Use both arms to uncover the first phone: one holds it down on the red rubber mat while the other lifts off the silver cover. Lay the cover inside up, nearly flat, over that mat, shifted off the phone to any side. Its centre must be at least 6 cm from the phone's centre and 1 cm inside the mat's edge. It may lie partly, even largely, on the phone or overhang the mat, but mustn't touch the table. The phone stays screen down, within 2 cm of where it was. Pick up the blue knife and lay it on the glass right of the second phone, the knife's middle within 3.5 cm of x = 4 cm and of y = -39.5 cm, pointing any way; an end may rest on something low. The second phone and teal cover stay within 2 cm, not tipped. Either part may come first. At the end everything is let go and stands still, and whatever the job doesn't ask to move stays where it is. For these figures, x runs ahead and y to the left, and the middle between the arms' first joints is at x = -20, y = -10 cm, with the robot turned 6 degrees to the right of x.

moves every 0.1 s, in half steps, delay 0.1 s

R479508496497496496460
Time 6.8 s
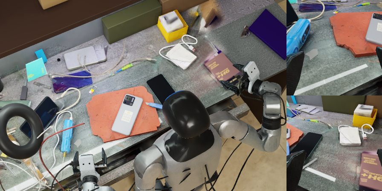C562 R575817441426527561565505576083e606828381 L451840377493527596599495509082e494848327

R460516492496492493460
R434526485491486487466
R421530481491482484485
R416534480489482484494
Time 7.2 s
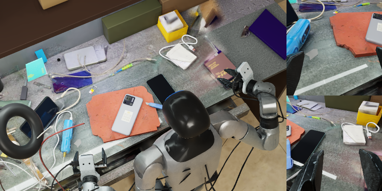C562 R568819441425532559563503578037e606828383 L451840377493527596599495509082e494848327

R418538478489482484500
R420540475487482484500e513472522
R421542473486482482500e518460519
R420540469489480486500
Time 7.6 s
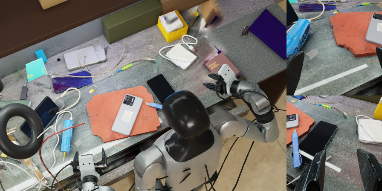C562 R555825438425544550556501583034e607826390 L451840377493527596599495509082e494848327

R420536467491480487500
R424538468489480486500
R425542464489480484500
R429544463489482484500e496432562
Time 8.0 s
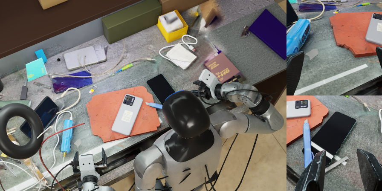C562 R543832434426555540546498589034e609818397 L451840377493527596599495509082e494848327

R436542464487484486500e485442566
R456528474488490492500
R465524476491494494500
R469524478493494493500
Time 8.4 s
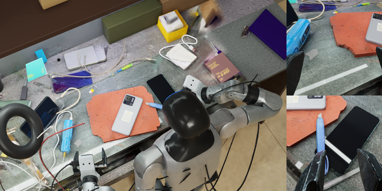C562 R533838430429563531538497593034e606809408 L451840377493527596599495509082e494848327

R471524477492492491500
R481530475488494490500e480474531
R486526480490494492500e484466524
R485516485493496495500
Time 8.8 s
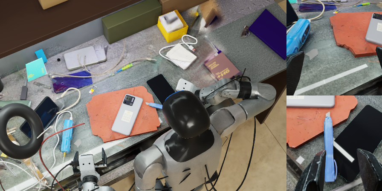C562 R528841427431567526533498594034e602807415 L451840377493527596599495509082e494848327

R486510491
R489510494497498496500
R490512492495498495500e484498520
R490512490497496495500e484492520
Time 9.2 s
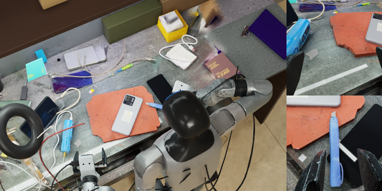C562 R526843426431569524531498595034e600806418 L451840377493527596599495509082e494848327

R494510491495498497500
R496508493
hold
R496496501
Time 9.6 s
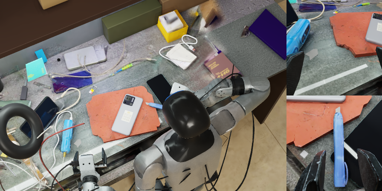C562 R525845424433571521530500595034e598805420 L451840377493527596599495509082e494848327

R496494503
R496494503
R496494503
R496494503
R496492503
R495492503
R495492503
R496494501
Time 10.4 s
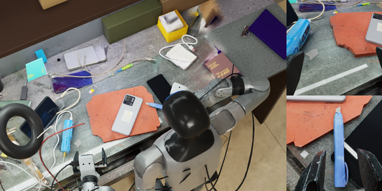C562 R525845424433571522530500595034e598805421 L451840377493527596599495509082e494848327

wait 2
R498496500
R498496500
R498496500
R498496502
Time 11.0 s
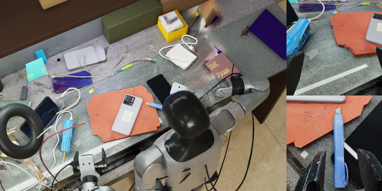C562 R525845424433571521530500595034e598805421 L451840377493527596599495509082e494848327

R498496502
R498496502
R496494503
R496494503
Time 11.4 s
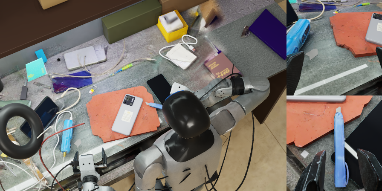C562 R525845424433571521530500595034e598805421 L451840377493527596599495509082e494848327

R496494503
R498496502
R496496501
R496496503
R495500503
R495506503
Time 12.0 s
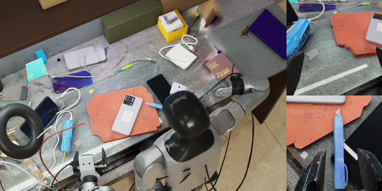C562 R524845424432570521530500595034e597806421 L451840377493527596599495509082e494848327

R491510504
R491512506
R491512508
R492510512508498498500
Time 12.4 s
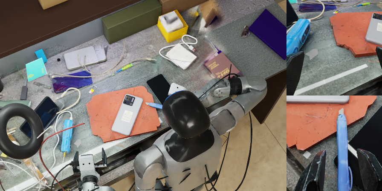C562 R523847424432571519530503595034e596808422 L451840377493527596599495509082e494848327

R490510512508498498500e489504508
R490510512506498501500e491504508
R490510510
R492506510
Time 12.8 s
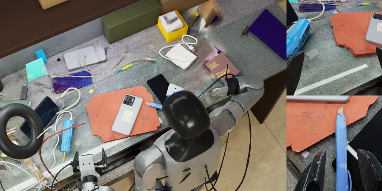C562 R522849425433571520529501596034e594810424 L451840377493527596599495509082e494848327

R492506510
R492508510506500501500
R491510508506500501500
R492510510508500500500
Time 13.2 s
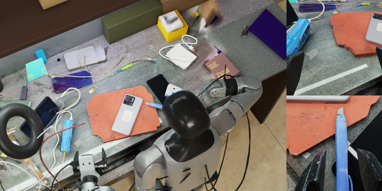C562 R520851425432571519529502596034e593813424 L451840377493527596599495509082e494848327

R492510510508498500500
R492510510506498501500
R492510510506498501500
R491510508
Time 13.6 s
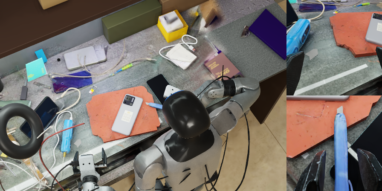C562 R519853426432571520529501596034e592815425 L451840377493527596599495509082e494848327

R493512507
R495508507
R497504507
R497502505
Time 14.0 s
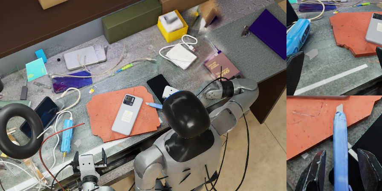C562 R519855426433571520529501596034e591817425 L451840377493527596599495509082e494848327

R496502503
R496502503
R497502505
R497502505
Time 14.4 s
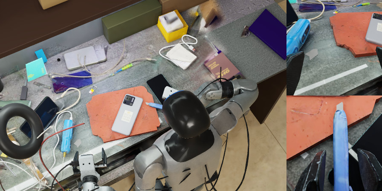C562 R518856426433571520529501596034e591818425 L451840377493527596599495509082e494848327

R497502505
R498502502
R498504502
R500500500500500500500
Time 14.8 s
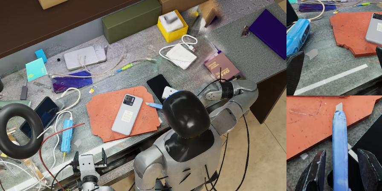C562 R518857427432570521529500596034e591819424 L451840377493527596599495509082e494848327

hold
hold
hold
R502500498500500500466
R500500498500500500466
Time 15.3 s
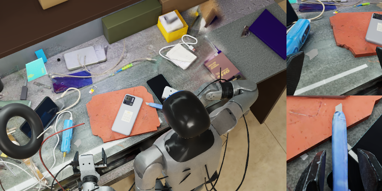C562 R518857427432570521530500595027e591819424 L451840377493527596599495509082e494848327

R499500496500498500481
R499498496500498500486
R499498496500498500486
R500498498500498500486
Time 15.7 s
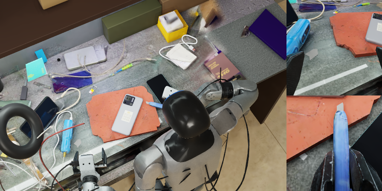C562 R518857427432570521530500595015e591818424 L451840377493527596599495509082e494848327

R500478498
R500458498
R519436515500502502490
R540430527501506504490
R553450540501510504490
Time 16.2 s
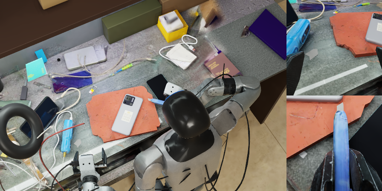C562 R522851429435572522532499595015e593811424 L451840377493527596599495509082e494848327

R547468542500508508490
R540478547504506511490
R539472564515506511490
R531464563519502515490e535546460
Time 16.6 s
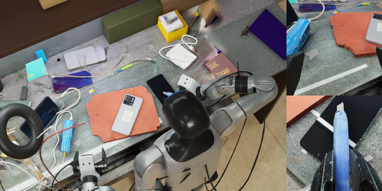C562 R535850435440576523541504591015e601794414 L451840377493527596599495509082e494848327

R534470560515506515490e564622461
R564524536491512504490e580670470
R602566531479518486490e566660471
R604568530479520486490e558652474
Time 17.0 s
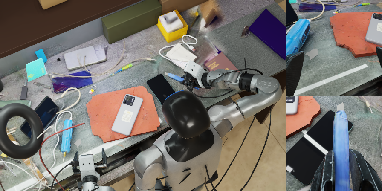C562 R537837448430562536541494591015e601788407 L451840377493527596599495509082e494848327

R603578526476518484490e547638480
R598592519472514481490e529598500
R588568523482510481490e524554506
R554532536503508493490e522562508
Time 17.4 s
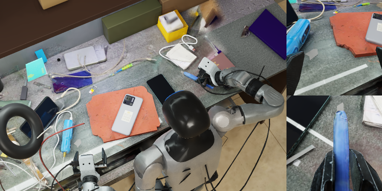C562 R553847453437569536552503586015e606799402 L451840377493527596599495509082e494848327

R528532527505502497490e522570508
R518538517505500497490e522574508
R511530514e523586504
R497512517507500507490e528612488
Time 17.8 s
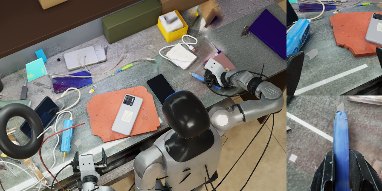C562 R560855455442573536554501584015e605795405 L451840377493527596599495509082e494848327

R496504519507500505490e536630476
R495498515507500505490e542640463
R494500511e548650454
R495506507e549654449
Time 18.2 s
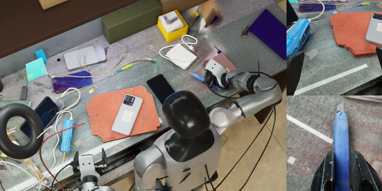C562 R561857457441571538554500584015e602791410 L451840377493527596599495509082e494848327

R495510507e551658447
R496508509e555664438
R490502512e558670431
R485494515e561670427
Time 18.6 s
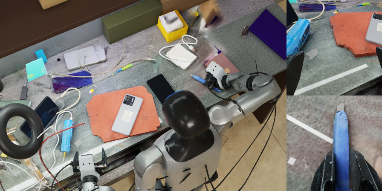C562 R561860456439569539555501584015e601791412 L451840377493527596599495509082e494848327

R481490518504496497490e560668425
R479490518e560668425
R481490516e562668424
R486490513e560664425
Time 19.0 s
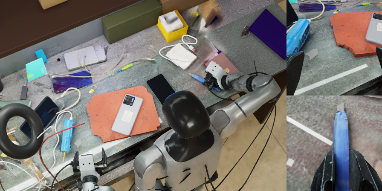C562 R559860457437567539554502584015e601792413 L451840377493527596599495509082e494848327

R517490513505500487490e540628437
R500500500500500500490
R500500500500500500490
R500498502
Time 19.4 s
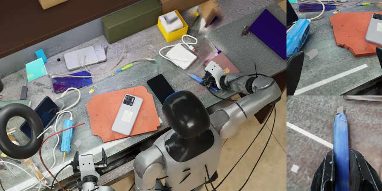C562 R558860457436565541557506582015e602794412 L451840377493527596599495509082e494848327

R504498501
hold
hold
R500500500502500500522
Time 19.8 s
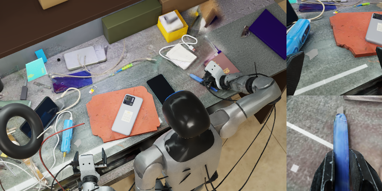C562 R558859457436566540557505582015e602794412 L451840377493527596599495509082e494848327

R500498500502500500522
R500498502502498500517
hold
hold
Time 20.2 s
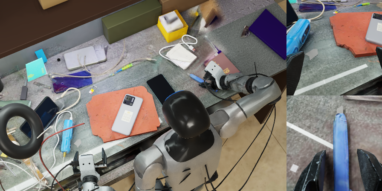C562 R559859457437566541557504582035e602793412 L451840377493527596599495509082e494848327

hold
hold
R500490502
R500478500
